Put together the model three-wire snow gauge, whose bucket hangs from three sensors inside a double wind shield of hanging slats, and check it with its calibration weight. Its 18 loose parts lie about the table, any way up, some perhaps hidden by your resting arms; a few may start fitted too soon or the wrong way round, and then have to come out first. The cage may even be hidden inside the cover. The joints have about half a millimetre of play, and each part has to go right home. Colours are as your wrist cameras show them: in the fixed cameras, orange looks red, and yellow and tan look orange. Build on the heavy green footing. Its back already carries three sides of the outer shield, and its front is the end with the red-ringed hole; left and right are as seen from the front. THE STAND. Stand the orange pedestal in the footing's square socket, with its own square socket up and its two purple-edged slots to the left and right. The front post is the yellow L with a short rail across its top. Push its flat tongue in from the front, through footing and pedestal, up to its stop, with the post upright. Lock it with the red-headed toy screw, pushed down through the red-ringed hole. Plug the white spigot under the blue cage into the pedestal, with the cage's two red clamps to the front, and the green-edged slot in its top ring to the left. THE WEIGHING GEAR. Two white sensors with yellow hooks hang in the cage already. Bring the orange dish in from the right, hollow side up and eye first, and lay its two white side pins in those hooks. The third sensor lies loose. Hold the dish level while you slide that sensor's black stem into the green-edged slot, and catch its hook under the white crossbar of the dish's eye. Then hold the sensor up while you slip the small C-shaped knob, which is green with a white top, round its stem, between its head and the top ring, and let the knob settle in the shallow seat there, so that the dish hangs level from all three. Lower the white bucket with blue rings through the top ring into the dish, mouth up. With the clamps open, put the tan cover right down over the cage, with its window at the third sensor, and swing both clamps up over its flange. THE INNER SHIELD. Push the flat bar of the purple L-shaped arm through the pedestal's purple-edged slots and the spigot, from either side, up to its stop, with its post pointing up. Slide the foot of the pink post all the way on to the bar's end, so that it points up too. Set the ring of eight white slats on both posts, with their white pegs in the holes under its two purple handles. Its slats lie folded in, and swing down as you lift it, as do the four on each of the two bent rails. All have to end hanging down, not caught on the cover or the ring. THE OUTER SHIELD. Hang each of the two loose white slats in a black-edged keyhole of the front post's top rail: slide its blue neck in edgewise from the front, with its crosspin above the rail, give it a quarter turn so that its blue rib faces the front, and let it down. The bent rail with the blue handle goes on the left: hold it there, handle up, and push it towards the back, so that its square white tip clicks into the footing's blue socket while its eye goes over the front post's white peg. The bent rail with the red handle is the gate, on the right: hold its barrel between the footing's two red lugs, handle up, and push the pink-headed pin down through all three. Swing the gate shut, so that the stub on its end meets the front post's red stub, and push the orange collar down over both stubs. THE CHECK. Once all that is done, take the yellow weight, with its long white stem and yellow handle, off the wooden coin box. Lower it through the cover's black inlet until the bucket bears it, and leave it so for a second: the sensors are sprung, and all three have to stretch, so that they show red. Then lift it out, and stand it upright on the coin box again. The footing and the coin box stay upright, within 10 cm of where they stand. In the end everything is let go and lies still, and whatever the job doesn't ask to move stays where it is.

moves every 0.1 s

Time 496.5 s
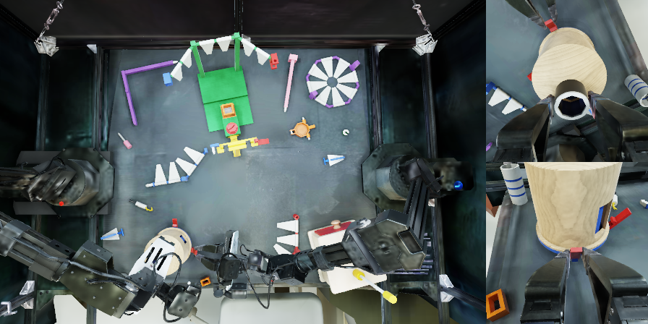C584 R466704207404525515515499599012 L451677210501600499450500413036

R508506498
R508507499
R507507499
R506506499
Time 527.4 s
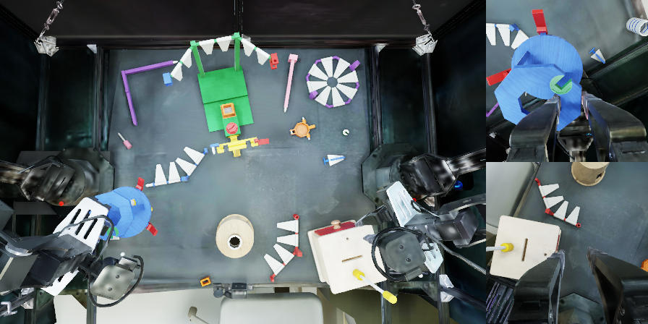C584 R557643230452585479456498590024 L433642233501600500447500415021

L526495521499520500490
L526496523499520500490
L526496524500520500490
L524496525500521499490
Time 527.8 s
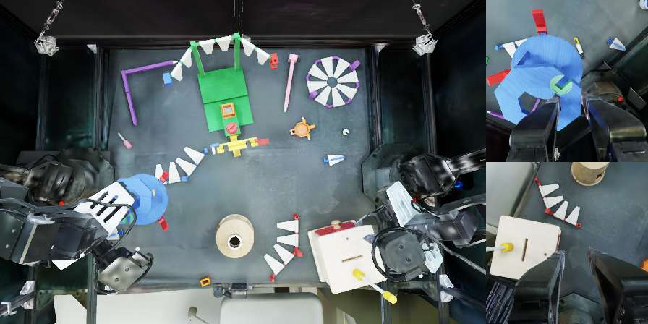C584 R557643230452585479456498590024 L440640241501600500426500433021

L523496525499521499490
L522496527499520500490
L522497528500520500490
L520497529500520500490
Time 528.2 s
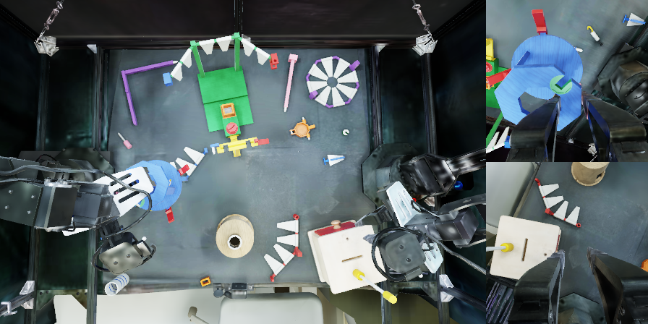C584 R557643230452585479456498590024 L446639251500600499410500456021

L519497530499520499490
L517497532499520499490
L516497533500520500490
L514497532500521500490
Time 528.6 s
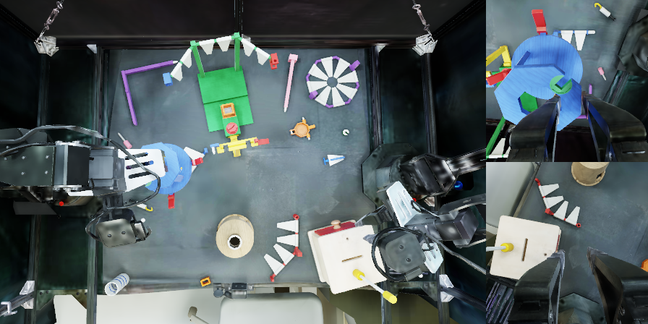C584 R557643230452585479456498590024 L451639262500600499401500483021

L513497533499521500490
L511497535499520500490
L510497535499520499490
L508498535499520499490
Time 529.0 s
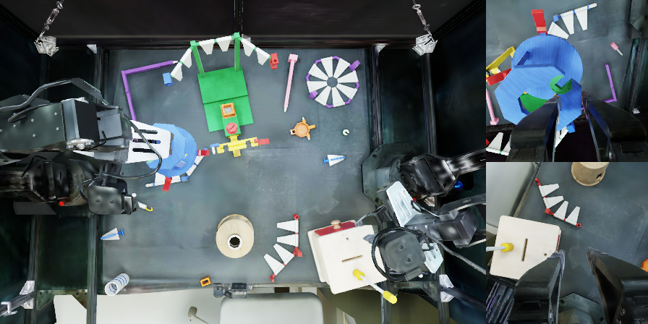C584 R557643230452585479456498590024 L453638272499600499400499508021

L507498536499520500490
L505499536500521500490
L504500537500521500490
L507504539500520499490
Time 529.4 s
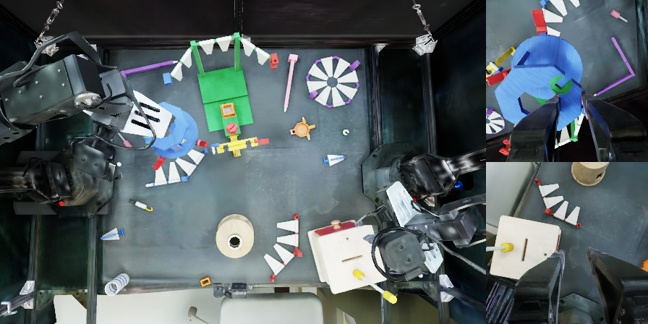C584 R557643230452585479456498590024 L453638286499600500408499539021

L510507540499518499490
L509507531499512499490
L516512524499507500490
L523518521500505499490
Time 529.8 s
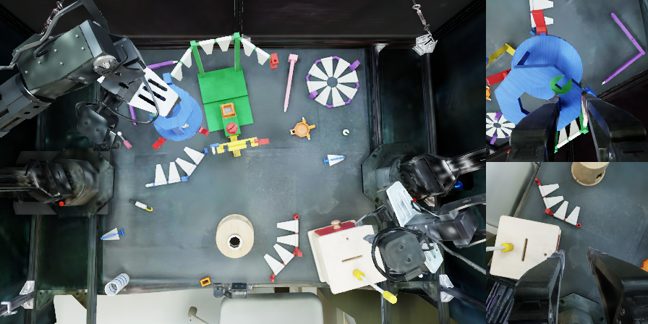C584 R557643230452585479456498590024 L456642297498600499415499552021

L528523522500505499490
L519516517500503499490
L519517516
L523522514
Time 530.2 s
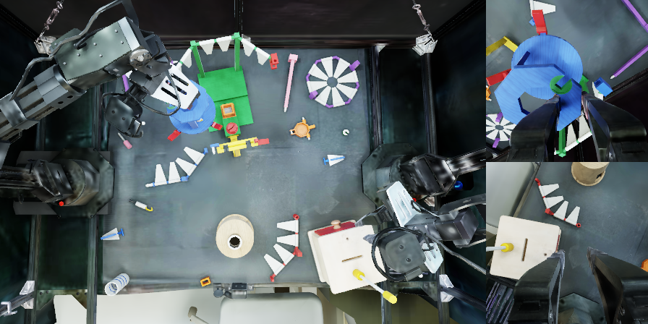C584 R557643230452585479456498590024 L464650302498600499416499555021

L527527516
L520519513
L519519512
L521523513
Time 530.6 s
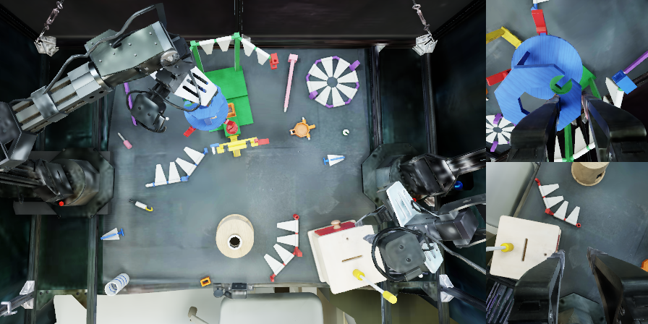C584 R557643230452585479456498590024 L471659306498600499416499555021

L523527514
L518520512
L515516511
L513514510
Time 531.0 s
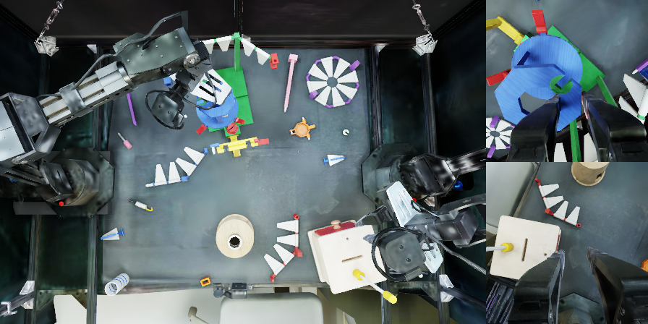C584 R557643230452585479456498590024 L477667310498600499416498555021

L512513509
L510510508
L508508507
L507506507
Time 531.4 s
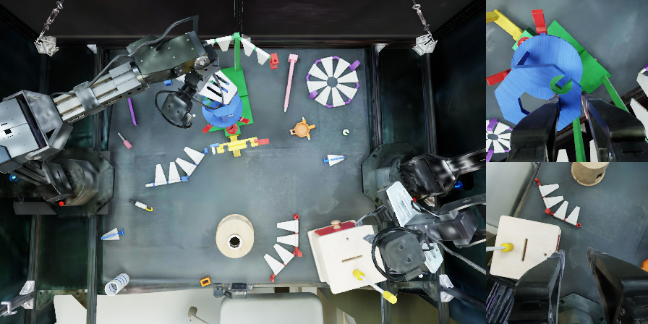C584 R557643230452585479456498590024 L479672311498600499416498555021

L506504507
L506503506
L506502506
L506502505
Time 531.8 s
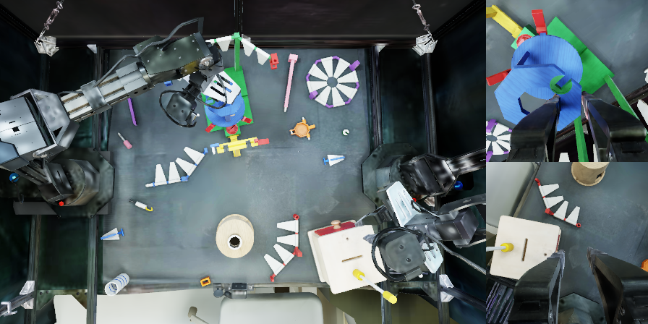C584 R557643230452585479456498590024 L481675312498600499416498555021

L505500505
L503498504
L502497504
L502496504
L502496503
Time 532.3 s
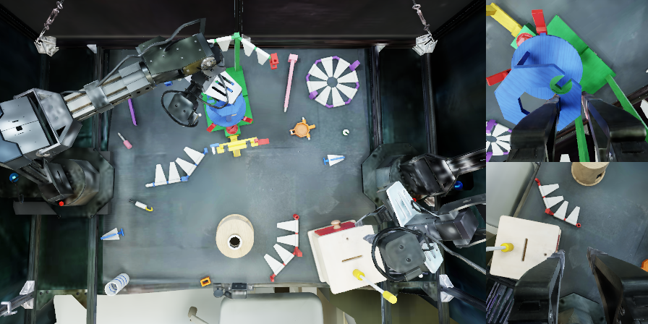C584 R557643230452585479456498590024 L482676313498600499416499555021

L502496503
L501497502
L501498501
hold
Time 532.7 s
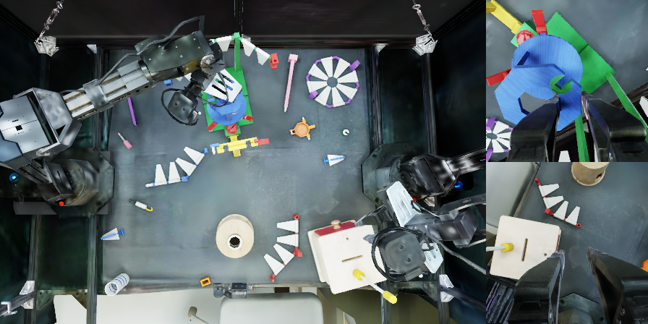C584 R557643230452585479456498590024 L482675314499600500416499555021

hold
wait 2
L500503500
L500506501
L499507501
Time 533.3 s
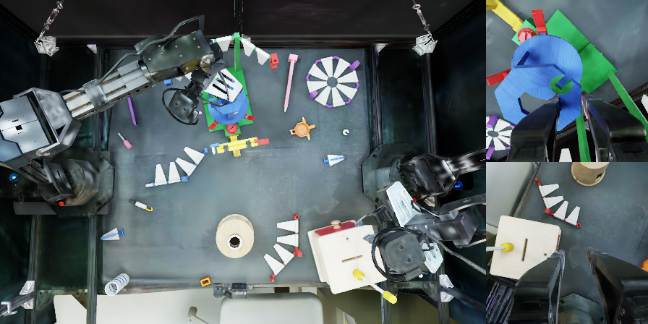C584 R557643230452585479456498590024 L483675314500600500416500555021

L498506500
L497506499
L497506499
L497505499
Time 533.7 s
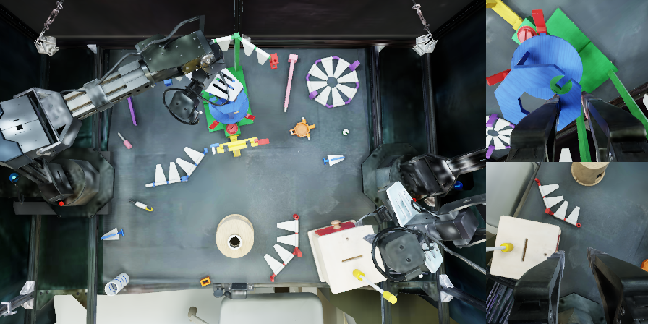C584 R557643230452585479456498590024 L483675314500600500416500555021

L497505499
L497503499
L498502499
hold
